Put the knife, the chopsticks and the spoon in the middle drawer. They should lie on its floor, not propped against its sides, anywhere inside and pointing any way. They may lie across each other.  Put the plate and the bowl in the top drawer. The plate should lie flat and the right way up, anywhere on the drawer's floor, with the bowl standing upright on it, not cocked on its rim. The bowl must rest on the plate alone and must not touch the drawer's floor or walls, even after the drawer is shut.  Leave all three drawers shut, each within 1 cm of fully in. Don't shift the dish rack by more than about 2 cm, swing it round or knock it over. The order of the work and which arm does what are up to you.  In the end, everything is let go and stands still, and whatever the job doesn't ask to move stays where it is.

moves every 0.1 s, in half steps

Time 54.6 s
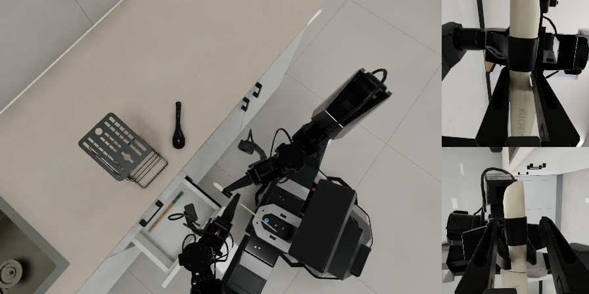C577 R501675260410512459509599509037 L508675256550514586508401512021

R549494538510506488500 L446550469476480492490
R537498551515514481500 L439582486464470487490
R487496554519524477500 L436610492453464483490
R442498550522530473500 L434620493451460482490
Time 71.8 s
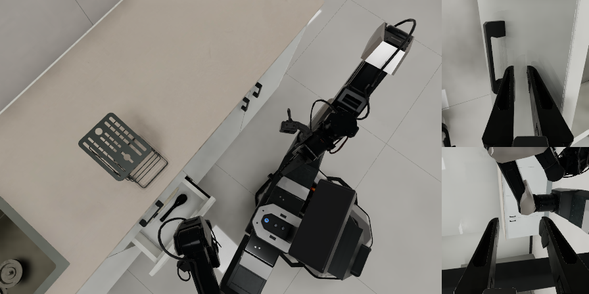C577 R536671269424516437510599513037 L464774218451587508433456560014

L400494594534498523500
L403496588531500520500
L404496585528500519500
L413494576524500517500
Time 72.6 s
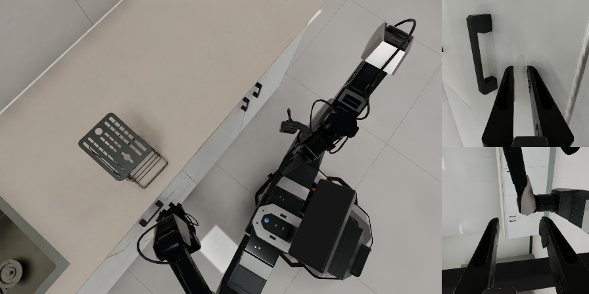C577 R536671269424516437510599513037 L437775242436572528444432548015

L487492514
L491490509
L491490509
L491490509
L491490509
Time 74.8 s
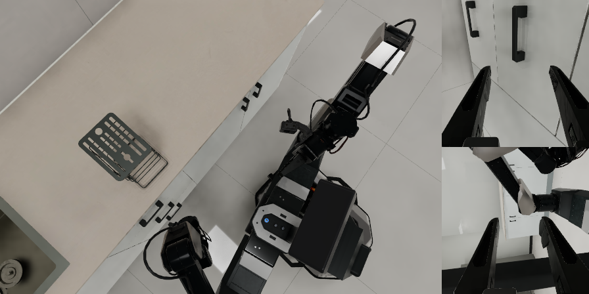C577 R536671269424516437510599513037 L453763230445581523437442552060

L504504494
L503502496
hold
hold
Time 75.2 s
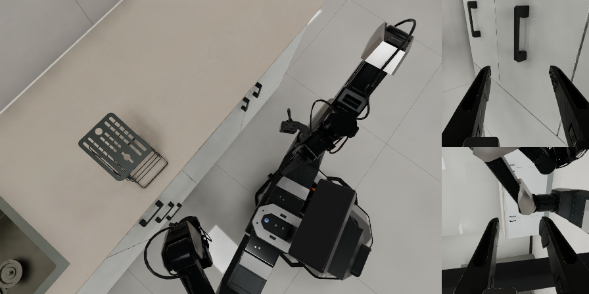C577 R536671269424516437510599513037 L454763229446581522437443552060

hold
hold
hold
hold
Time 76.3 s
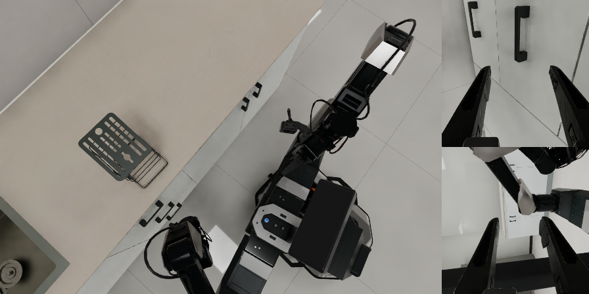C577 R536671269424516437510599513037 L454764229446581522437443552060

done
